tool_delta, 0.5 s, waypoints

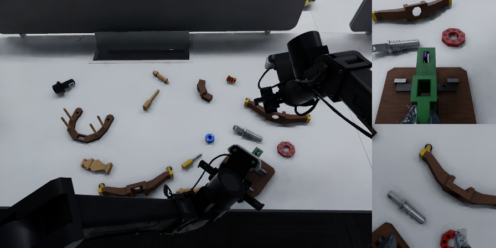R 219 545 412, -9 90 42, 98 1 20, 52. L 125 627 260, 56 51 65, 76 0 -65, 10. Camera 707, -2 84 54, 100 3 0

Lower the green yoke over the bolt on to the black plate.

R500500500500500500501 L490500506500500500490
